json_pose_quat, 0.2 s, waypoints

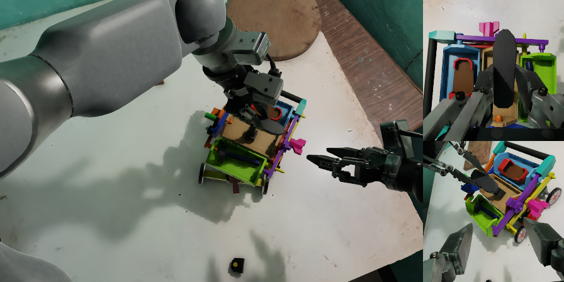R 406 -44 257, 38 67 -64, 44 -74 -51, 60. L 478 57 215, -18 -46 -87, -93 36 0, 24. Camera 183 140 922, 33 2 -94, 6 -100 0
{"right": {"position": [0.406, -0.044, 0.257], "rotation": [0.329, -0.894, -0.148, -0.266], "gripper": 0.060}, "left": {"position": [0.478, 0.057, 0.215], "rotation": [0.211, 0.548, -0.797, 0.144], "gripper": 0.024}}

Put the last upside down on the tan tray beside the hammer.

{"right": {"position": [0.405, -0.044, 0.257], "rotation": [0.328, -0.894, -0.145, -0.268]}, "left": {"position": [0.478, 0.057, 0.210], "rotation": [0.211, 0.547, -0.797, 0.144], "gripper": 0.000}}
